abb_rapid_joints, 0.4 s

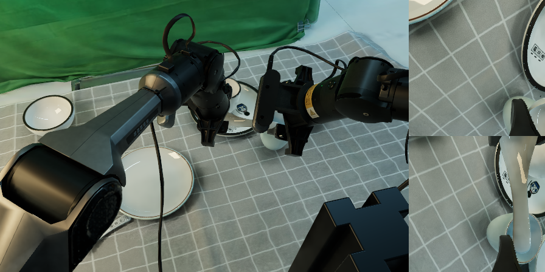R joints 40 76 -53 -28 34 -16, 292 -125 185, 58 15 -80, 78 -38 49, 46. L joints -44 113 -97 1 53 -109, 356 -39 137, 30 -28 -91, 84 -37 39, 39. Camera -92 109 661, 61 -16 -77, -26 -97 0
T_ROB_R: MoveAbsJ [39.8,76.2,-52.6,-28.2,34.3,-15.9], vmax, fine, tool0;
T_ROB_R: g_MoveTo 45.5;
T_ROB_L: MoveAbsJ [-43.6,112.7,-96.7,1.5,53.4,-108.8], vmax, fine, tool0;
T_ROB_L: g_MoveTo 38.5;

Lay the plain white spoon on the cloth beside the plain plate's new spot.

T_ROB_R: MoveAbsJ [38.6,82.5,-51.0,-31.5,26.5,-12.2], vmax, fine, tool0;
T_ROB_R: g_MoveTo 44.9;
T_ROB_L: g_MoveTo 0.0;
